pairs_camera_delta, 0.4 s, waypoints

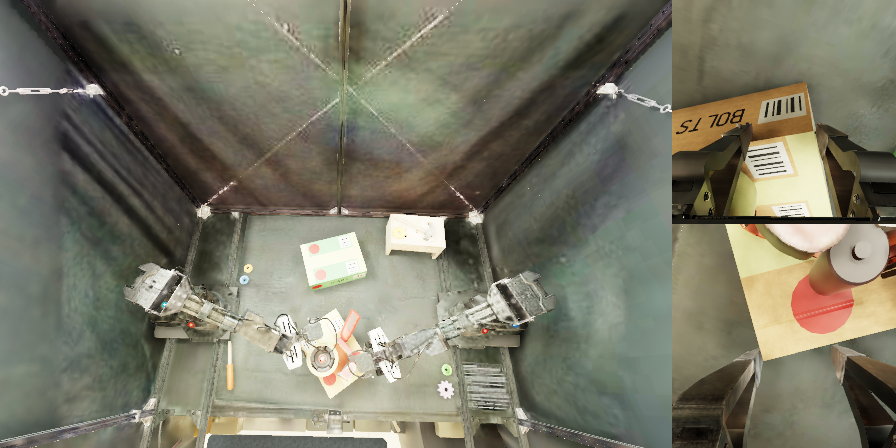R 111 443 956, -39 52 76, -35 -85 40, 52. L -127 396 974, 23 38 90, -32 -84 44, 54. Camera 1137, 1 -44 -90

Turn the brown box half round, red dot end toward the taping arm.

R: position x=-5 y=-42 z=+25 rotation rx=-0.8 ry=-6.6 rz=-14.2 grip=-1 | L: position x=+3 y=+43 z=-12 rotation rx=+0.7 ry=-8.8 rz=-15.5 grip=-1
